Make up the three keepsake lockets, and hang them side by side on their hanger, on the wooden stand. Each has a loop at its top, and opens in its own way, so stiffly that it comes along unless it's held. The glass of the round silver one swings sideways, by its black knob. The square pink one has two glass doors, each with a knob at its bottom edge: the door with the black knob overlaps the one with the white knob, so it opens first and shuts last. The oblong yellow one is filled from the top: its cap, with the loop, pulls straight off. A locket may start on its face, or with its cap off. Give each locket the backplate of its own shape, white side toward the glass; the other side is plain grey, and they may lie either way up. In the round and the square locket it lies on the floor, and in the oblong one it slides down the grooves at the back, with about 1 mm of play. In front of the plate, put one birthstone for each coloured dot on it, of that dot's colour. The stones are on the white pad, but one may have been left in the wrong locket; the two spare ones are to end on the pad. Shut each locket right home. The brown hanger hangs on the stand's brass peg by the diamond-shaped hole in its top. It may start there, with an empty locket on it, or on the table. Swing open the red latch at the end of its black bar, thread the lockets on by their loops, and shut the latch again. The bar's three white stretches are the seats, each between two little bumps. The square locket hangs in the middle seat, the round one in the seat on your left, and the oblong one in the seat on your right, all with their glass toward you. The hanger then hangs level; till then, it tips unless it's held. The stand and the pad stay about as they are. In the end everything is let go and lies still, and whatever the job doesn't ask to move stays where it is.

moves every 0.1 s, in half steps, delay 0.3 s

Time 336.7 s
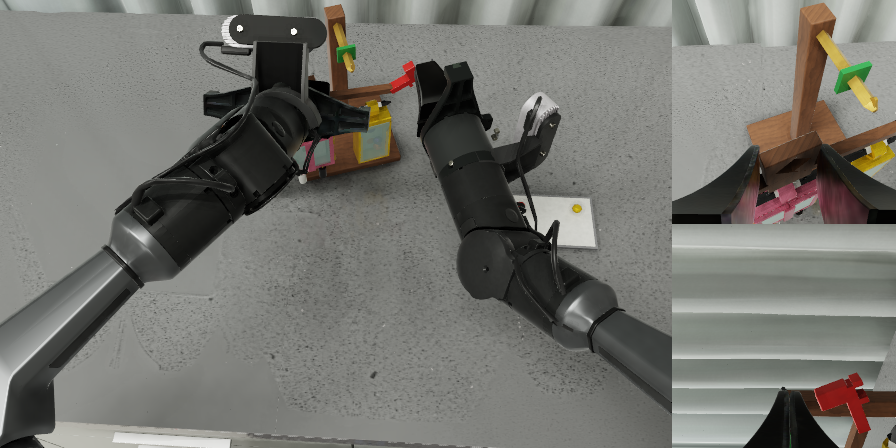C562 R514622362475499597499600501000 L487628359507562578600501491029

R500516518
R505522508
R508532503502498504500
R512542501 L502496498
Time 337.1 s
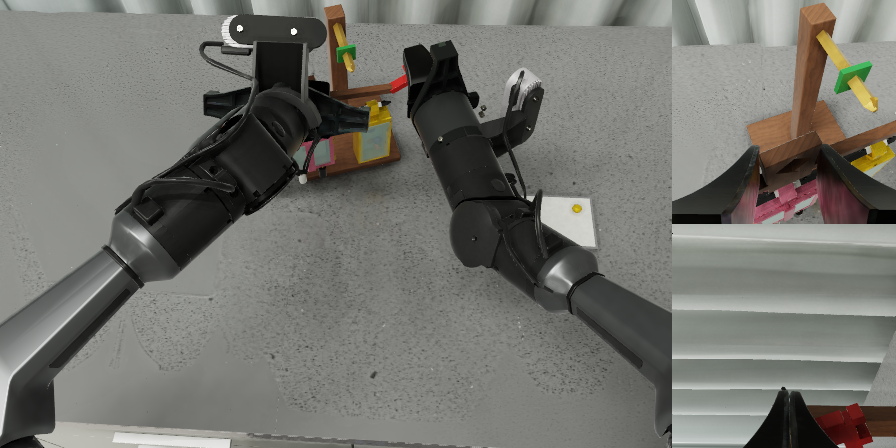C562 R511624369472501596500600500000 L487628359507562578600501491029

R512548501 L502494498
R510552499 L504492500
R506554498 L506490499
R502554496 L506490499
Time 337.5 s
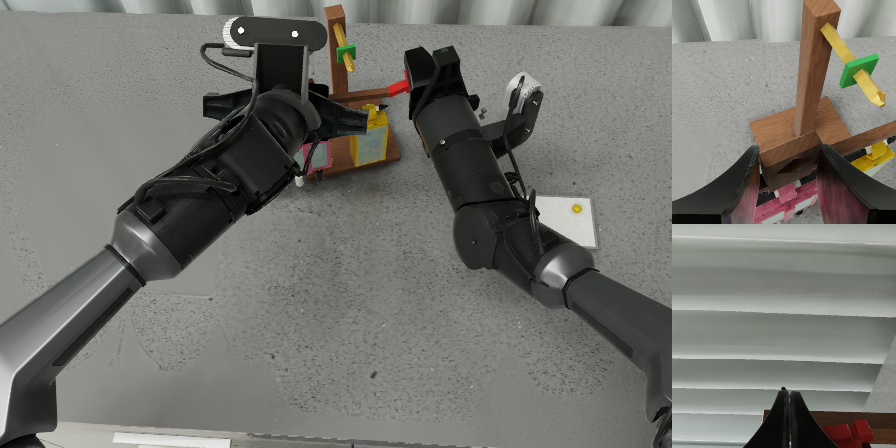C562 R512628370471498596499600502000 L486629359506563577600502491029

R498554494 L506490499
R493548493 L506490499
R483530489 L506492499
R475510486 L504494500
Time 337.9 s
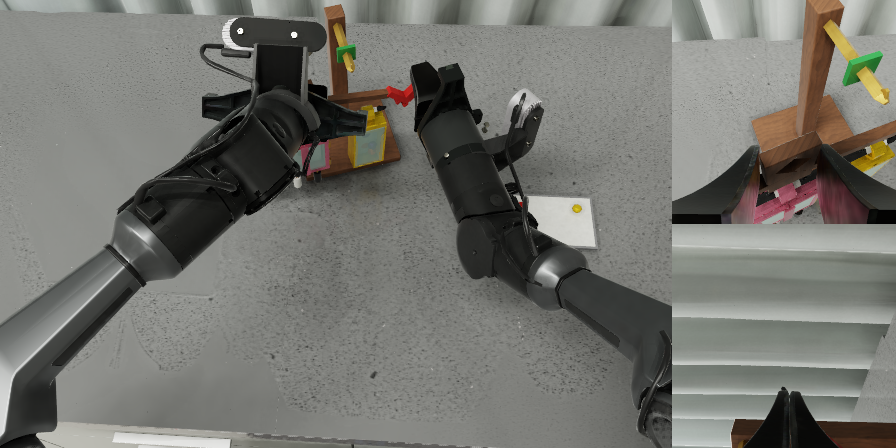C562 R514635371472499596499600501000 L486629359505563577600503491029

R466496483
R466488483504500506500 L500504498
R469486485 L502504498
R473484486504498504500 L504504500
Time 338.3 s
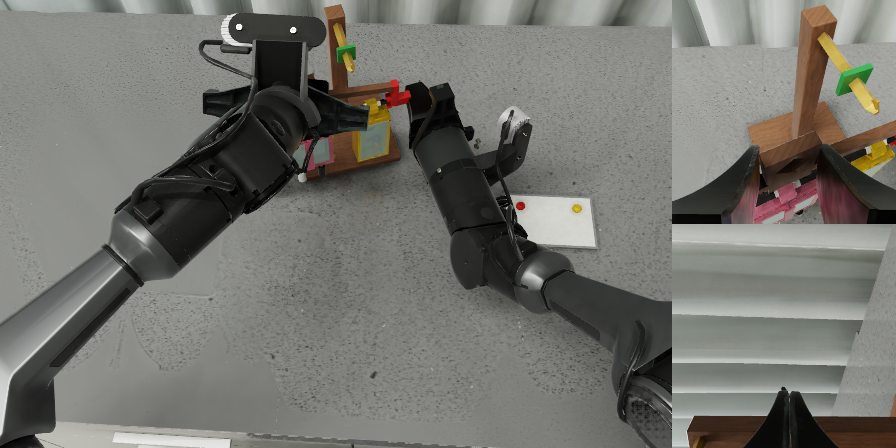C562 R513642371472502596501600498000 L486627359507562578600501491029

R475482486506496501500 L506502499
R475482486506496501500 L506502499
R489482491506494501500 L506502499
R503482494506494501500 L504502500
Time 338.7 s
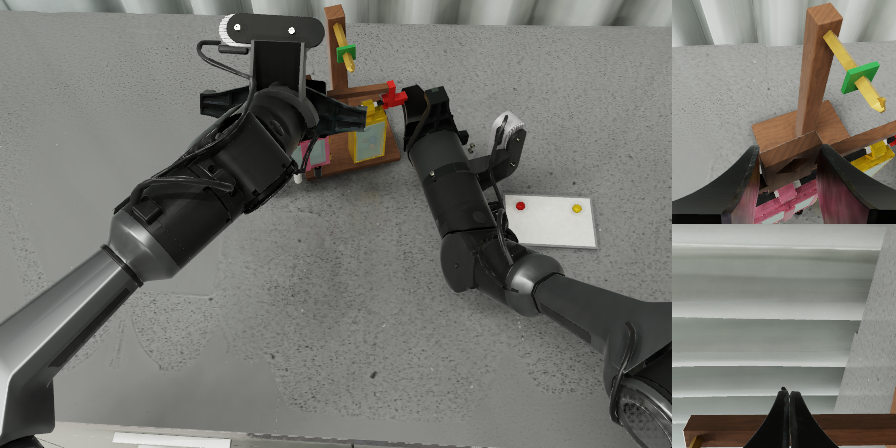C562 R512643371474502597499600498000 L486628359506562578600502491029

R513482493504494502500 L504502500
R521484488 L504502500
R522486472 L502504500
R521488458 L498506498
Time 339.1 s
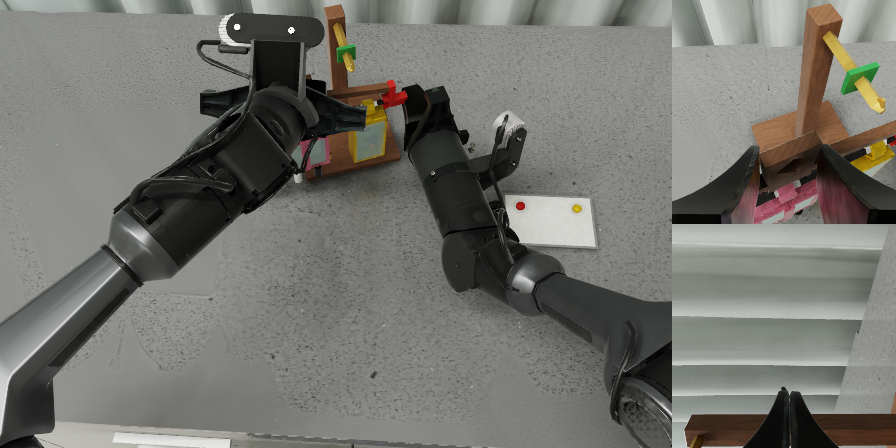C562 R512642371473501596500600498000 L486627359506562578600502491029

R507486445504500504540 L494506501
R499480440506502505540 L484508503498496504490
R495478440506504505538 L482508504498496504490
R497482442504506506518 L482508504498496504490
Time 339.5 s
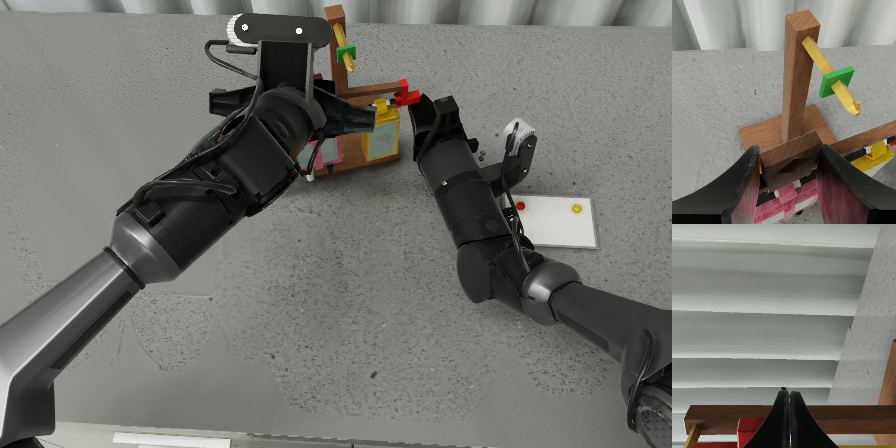C562 R514644367470503595501600497006 L489627359510561579599499488029

R507484463504508506506 L486508501
R514484481504508506500 L488504501
R520486494504508506500 L492502501
R520486498504506506500 L494498501
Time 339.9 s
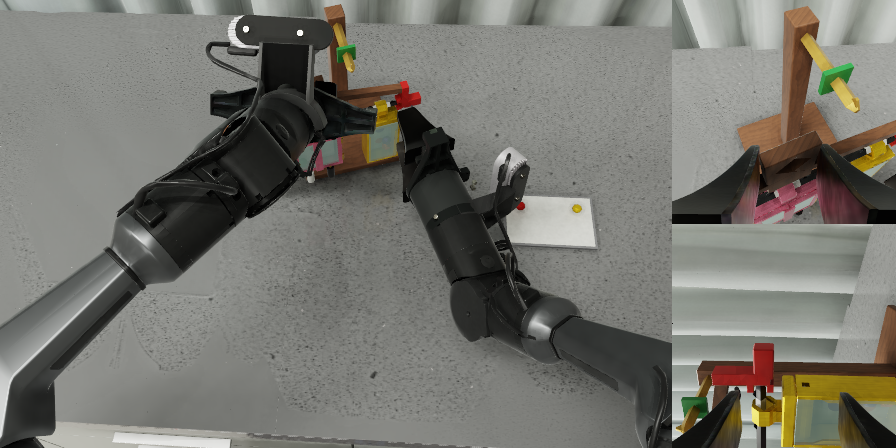C562 R510643357468502595501600498049 L489627359510561578599499488029

R518488498504506504500 L498496500
R516488499502504504500
R514490499502504504500
R510494499
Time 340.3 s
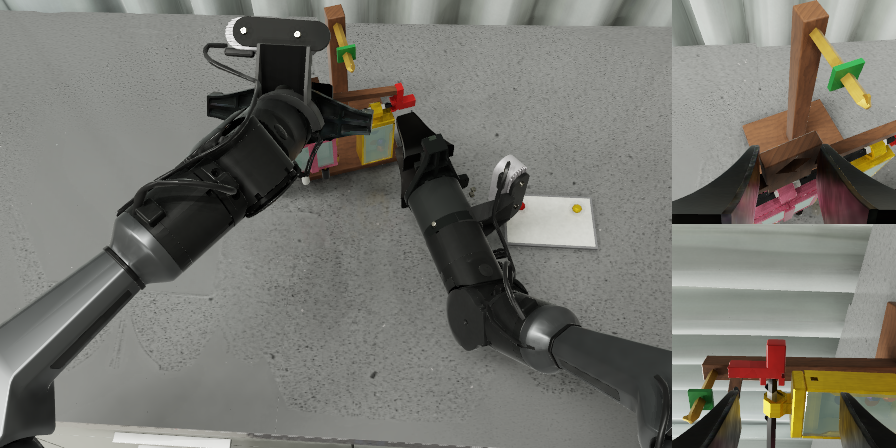C562 R510642356469501595501600499050 L488628359508562578599500489029

R508498501
R504500502
hold
hold
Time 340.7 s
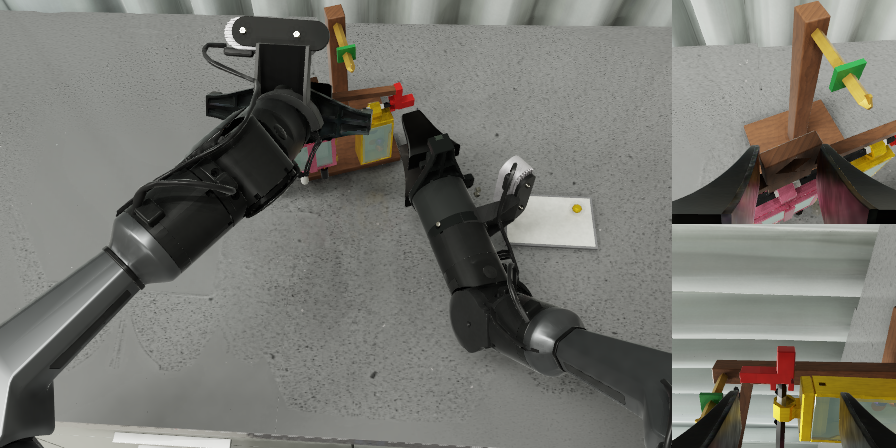C562 R511641355470500596500600500050 L487628359508562578599501489029

hold
R507502485 L491500487496500502490
R514502471 L484498471493500507490
R522502456 L478498456493502507490
R524502446 L475504444492504505490
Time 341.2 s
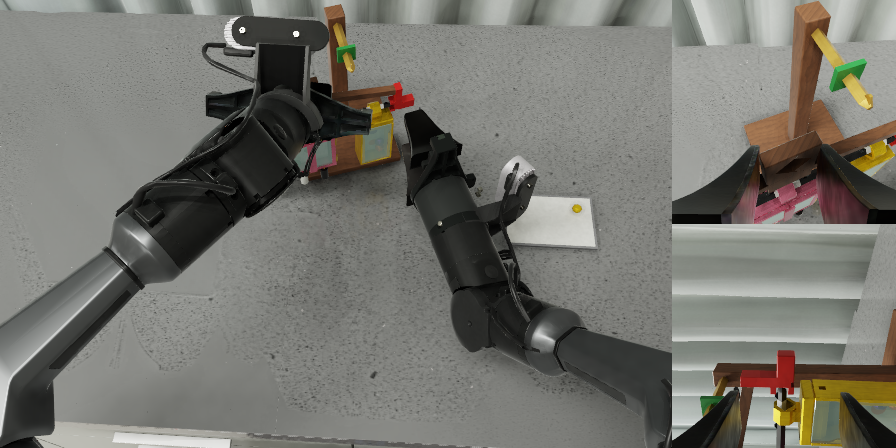C562 R512641355471500596499600500050 L487628359508562578599501490029

R521504444 L485508437494508502490
R519506444 L490510435496508502490
R516506454 L509510443496510502490
R513508463 L522510450496510502490
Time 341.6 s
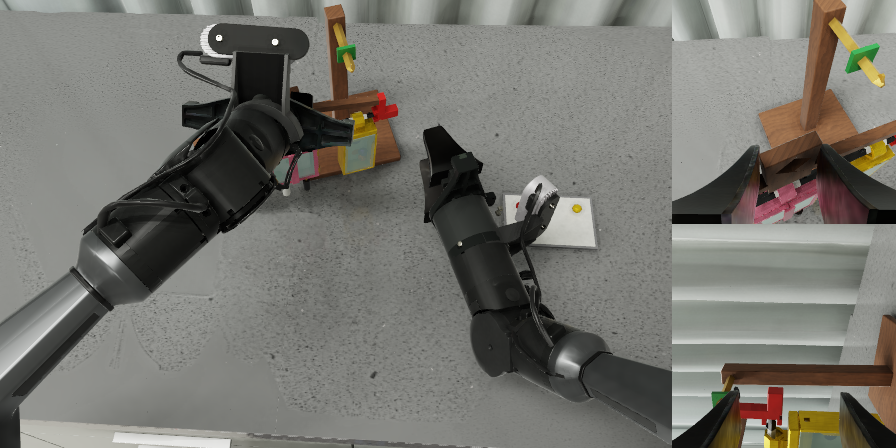C562 R516641350472500596499600500050 L483625354506563577600502490029

R504508478 L542512478496508502490
R497508490 L556516499496506502490
R494510497 L562518521
R494512499 L563520535498500502490
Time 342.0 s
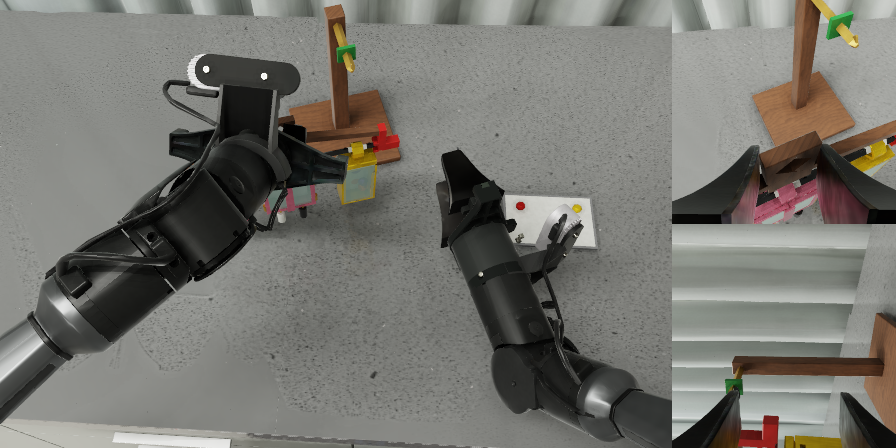C562 R520640341472498596498600501050 L483624343511563577599502485029

R494512499 L560522543
R492512499 L556522545498496502490
R494510501 L554518548500496502490
R496510500 L550516548500496500490
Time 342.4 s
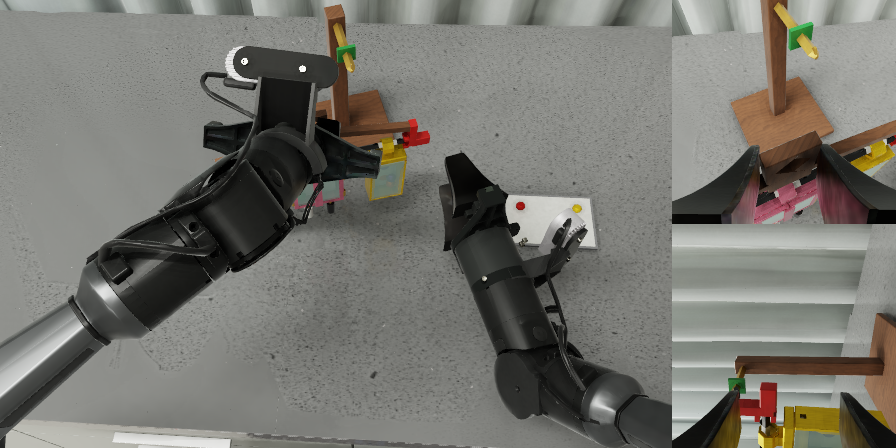C562 R521640340472498596498600501050 L491623345512563577599501483029

R498510502 L536514545
R498508502 L522512544500498500490
R498506502 L507510540
L499508540
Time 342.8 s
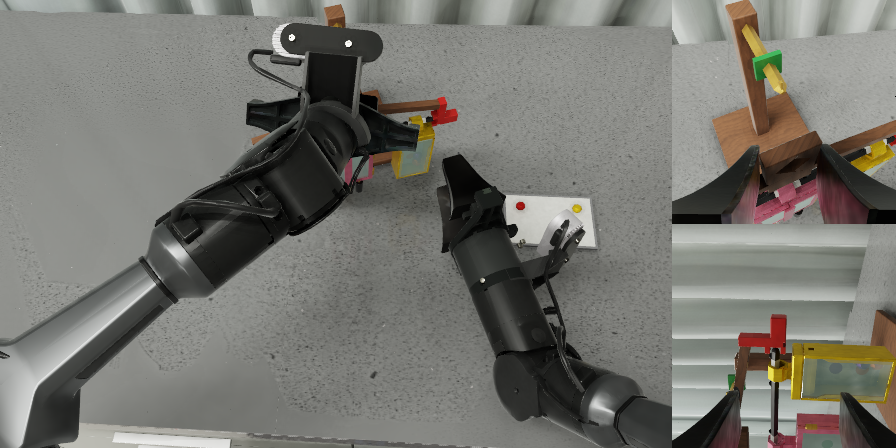C562 R520640340471498596498600501050 L499625353511563577599501485029

L500504526
L505502514
L508502505
L510502501
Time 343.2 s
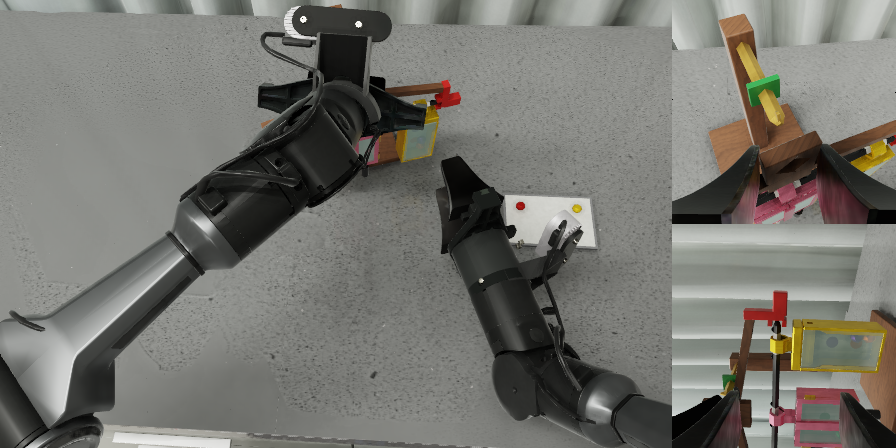C562 R520641340471499596499600501050 L500626359509563577599501487029

L508502501
L508502501
L506500501
hold
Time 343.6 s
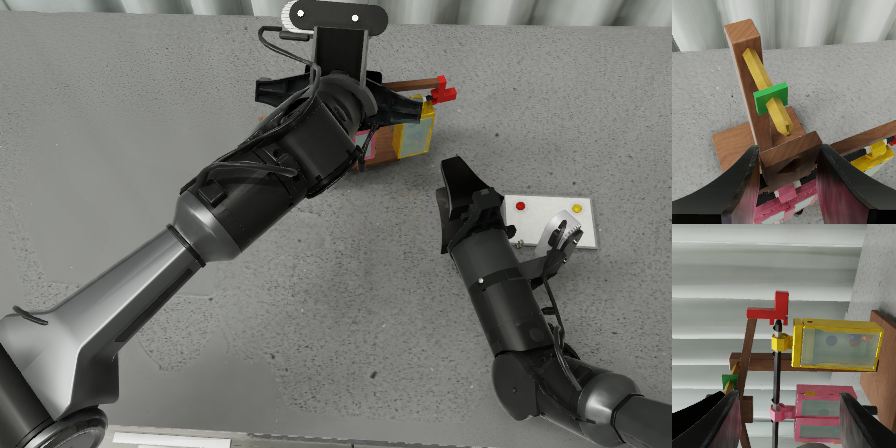C562 R520641340471499596499600500050 L499627360509563577599501487029

hold
hold
hold
L498498502
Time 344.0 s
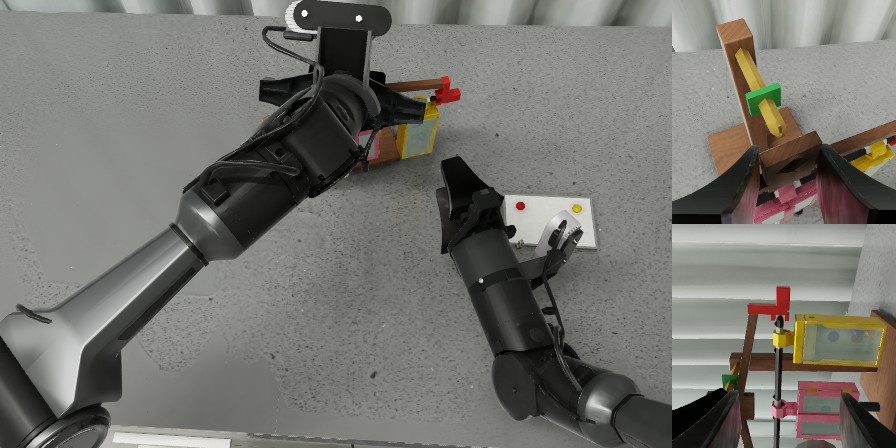C562 R520641340471499596499600500050 L500627361510563577599501486029

L499498506
L499500510
L501500512
L497502516
L496502518
L494500521
L494498521
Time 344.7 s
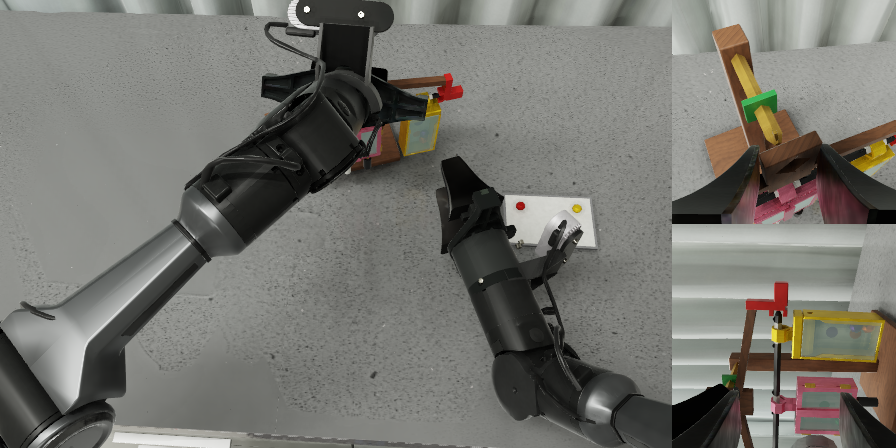C562 R520641340471499596499600500050 L501627362511563577599501486029

L494498521
L494498523
L495500516
L499498508
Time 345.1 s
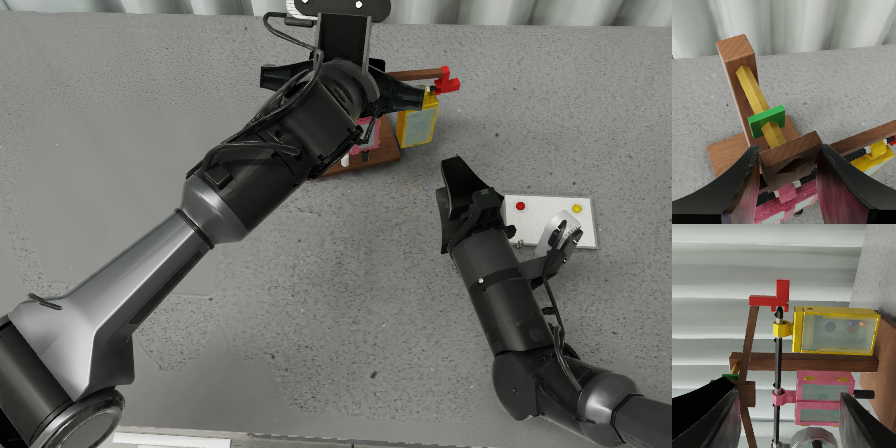C562 R520641340471499596499600501050 L500627365510563577599501486029

hold
L502494500
L500494498
L500494498
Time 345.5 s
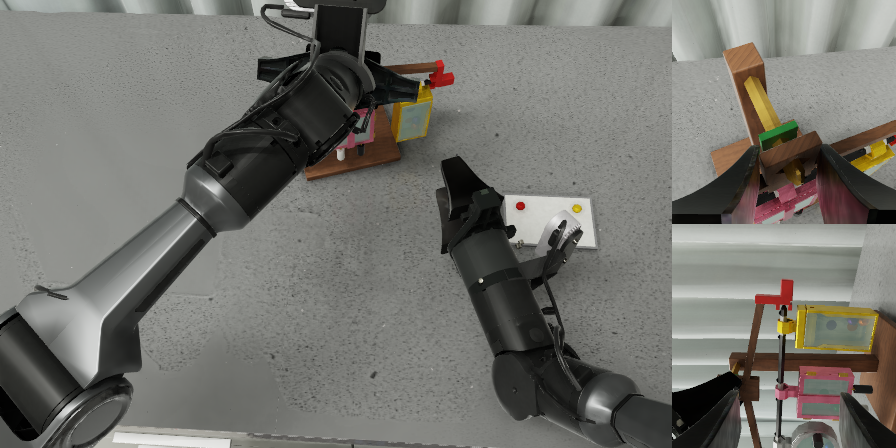C562 R520641340471499596499600501050 L499628367510564577599502486029

L500496498
L500496498
L500496500
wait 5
L498502500
L498508498
L498512498
L496518498
L496516500
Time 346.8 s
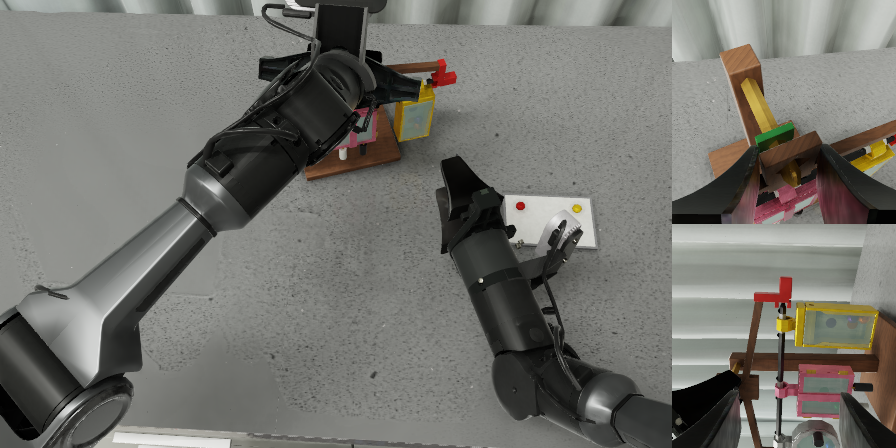C562 R520641340471499596499600501050 L500627367511563577599501485029

L496514500
L498514500
L498514500
L498514500
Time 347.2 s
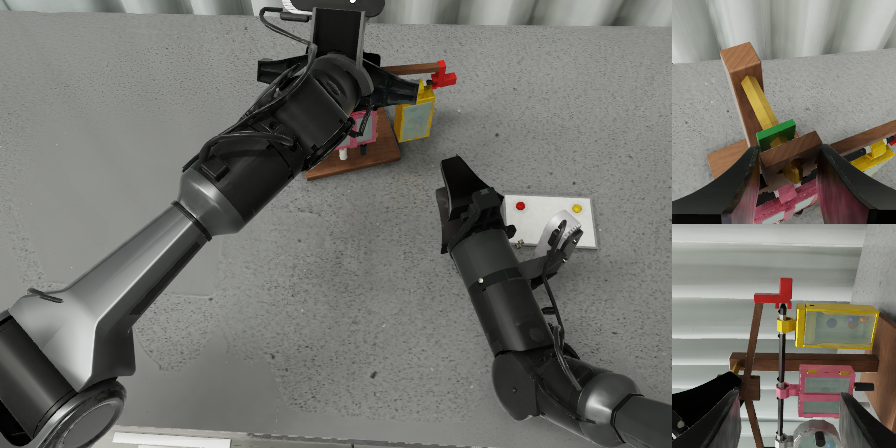C562 R520641340471499596499600501050 L500628367512562577599500485029

L498512500
L500510500
L500510500
L500508500
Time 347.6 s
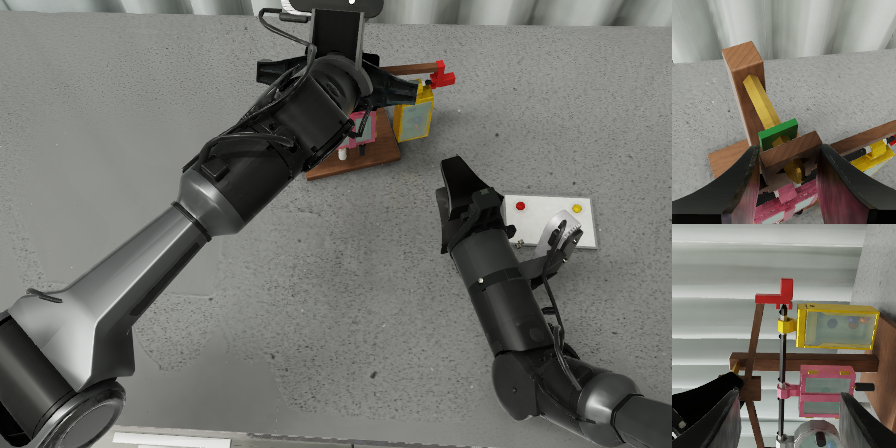C562 R520641340471499596499600501050 L499628367511562577599501485029

L500508500
L500508500
L500506500
L500506500
L500506500
L500506500
L500506500
L498506500
L498504500
L500504500
L500504500
L500504500
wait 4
L500504500500498502524
L500504500500498502524
L498502500500498500520
hold
L500504498
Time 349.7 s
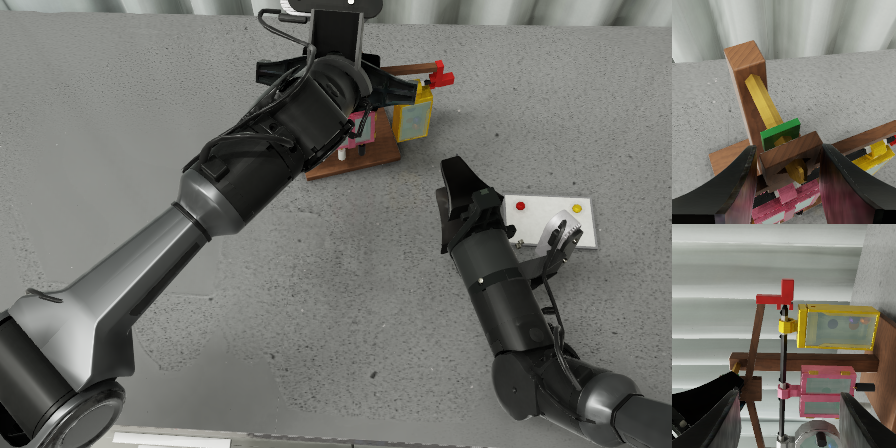C562 R520641340471499596499600501050 L499628368511562578599501486041

hold
hold
hold
hold
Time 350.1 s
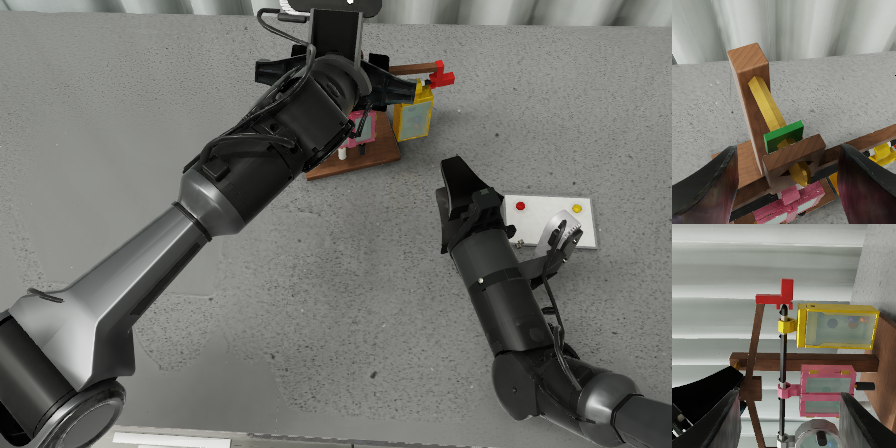C562 R520641340471499596499600501050 L499628368510562578599501486052

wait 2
L502494482
L503488466
L502482452
L499474446
L489474443
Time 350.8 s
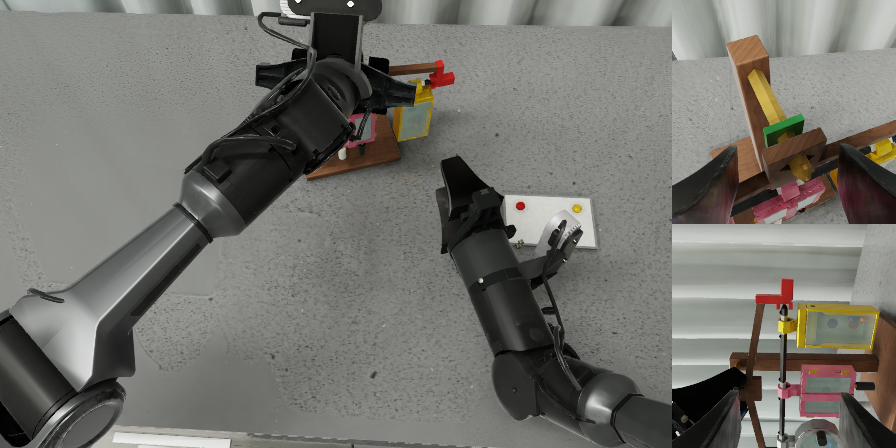C562 R520641340471499596499600501050 L499629367510563577599501487052

L479480438
L462490431
L450496426
L450500434
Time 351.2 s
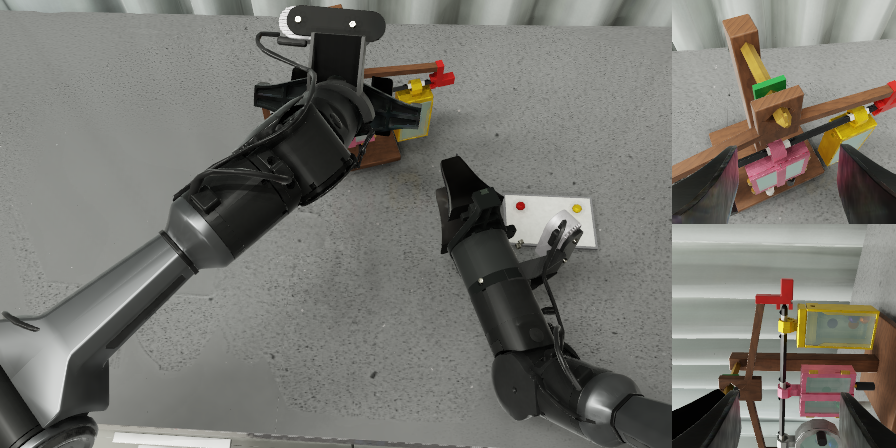C562 R520641340471499596499600501050 L499626358511563577599500486052

L457500445500500502500
L475502470
L489504487
L498508498
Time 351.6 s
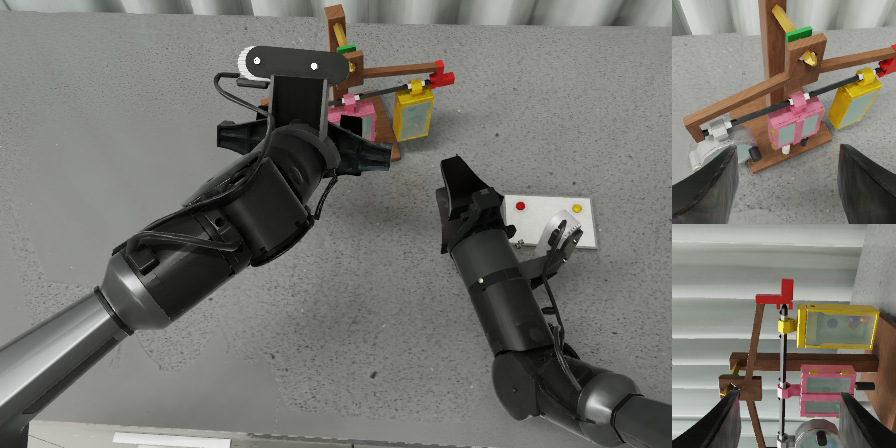C562 R520641340471499596499600501050 L491625346511562577599500486052

L500510500
L500510500
L500510502
L500508502
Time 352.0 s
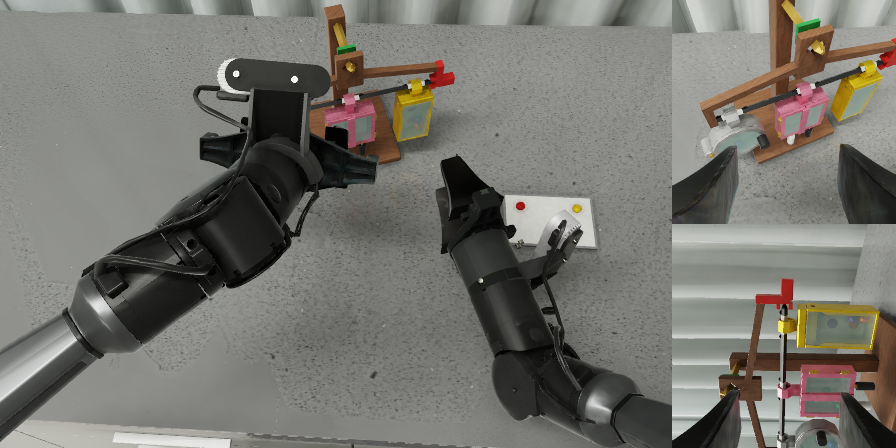C562 R520641340471499596499600501050 L489624343512562578599499486052

L500508502
L502508502
L502506502
L502506502
L502504502
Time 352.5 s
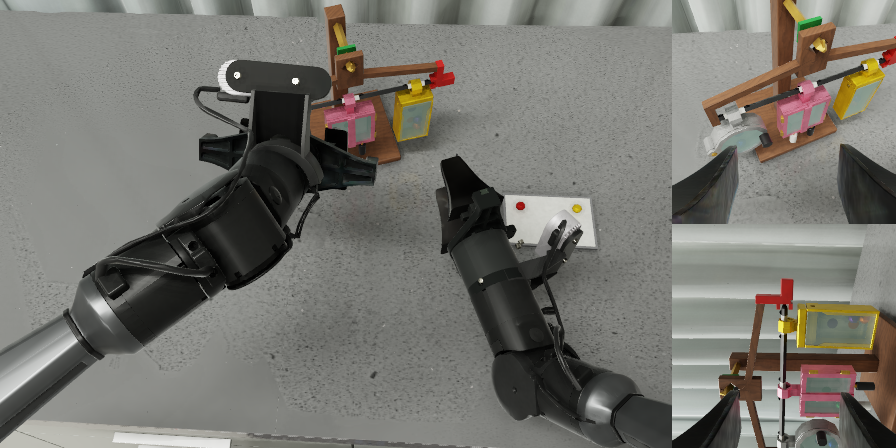C562 R520641340471499596499600501050 L489624343511562578599500486052

hold
hold
hold
hold
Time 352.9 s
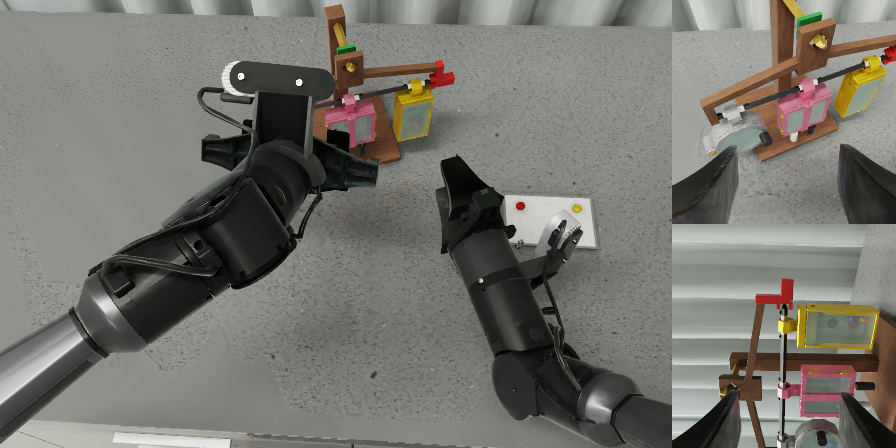C562 R520641340471499596499600501050 L489625343510562577599501486052

hold
hold
hold
hold
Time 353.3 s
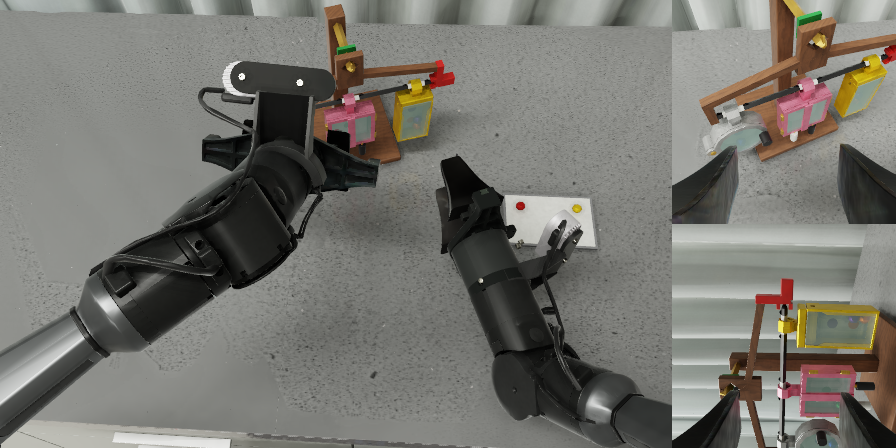C562 R520641340471499596499600501050 L489625343510562577599501486052

hold
hold
hold
hold
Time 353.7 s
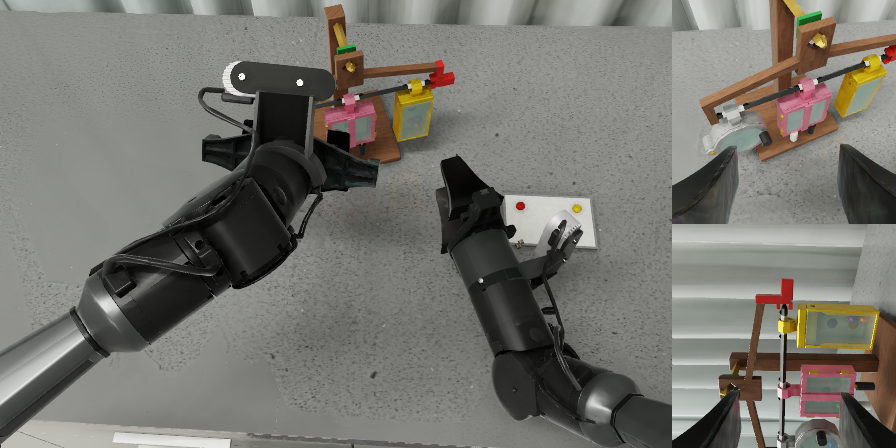C562 R520641340471499596499600501050 L489625343510562577599501486052

hold
hold
hold
hold
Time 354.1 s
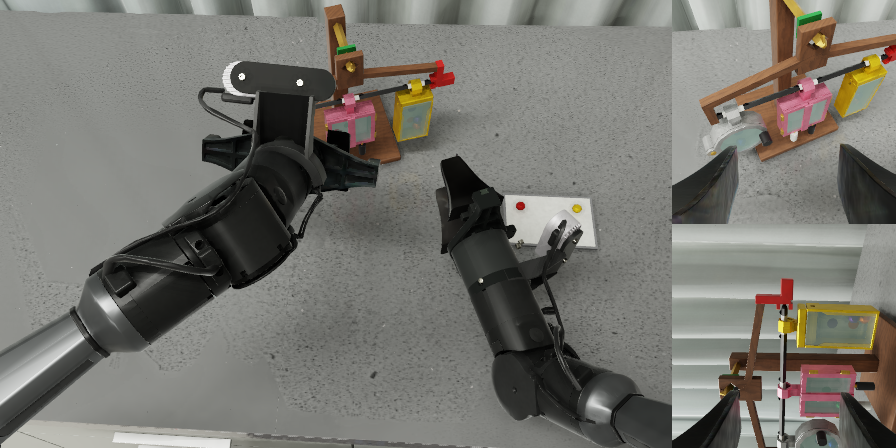C562 R520641340471499596499600501050 L489625343510562577599501486052

done
